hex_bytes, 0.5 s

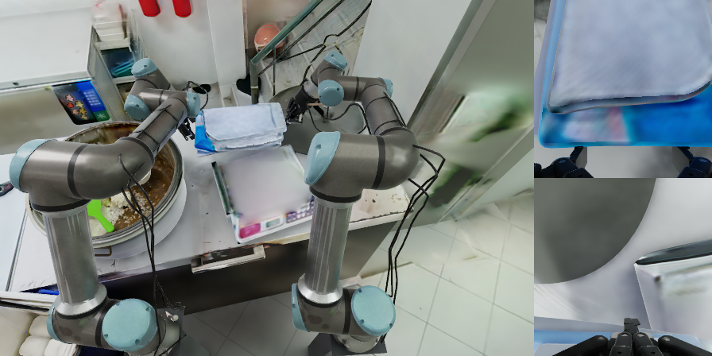R 79 907 879, -49 87 -6, 11 0 -99, 0. L -276 934 865, 36 93 0, 12 -5 -99, 88. Camera 1081, 1 82 57, 100 -1 0

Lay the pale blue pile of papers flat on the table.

71F6DD87B800800800FEE71E6DC79D800800800000
